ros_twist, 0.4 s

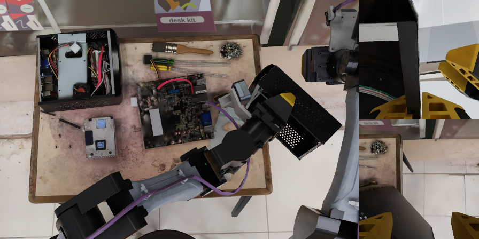R 405 -287 264, 43 3 -90, 8 -100 0, 50. L 345 -224 214, 75 -67 0, 0 0 100, 3. Camera 54 -22 1052, 27 1 -96, 6 -100 0

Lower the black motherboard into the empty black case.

right_twist: {linear: {x: 0.000, y: 0.000, z: 0.000}, angular: {x: 0.00, y: 0.00, z: 0.00}}
right_gripper: {position: 0.050}
left_twist: {linear: {x: -0.001, y: 0.000, z: 0.009}, angular: {x: -0.01, y: 0.00, z: -0.02}}
left_gripper: {position: 0.000}
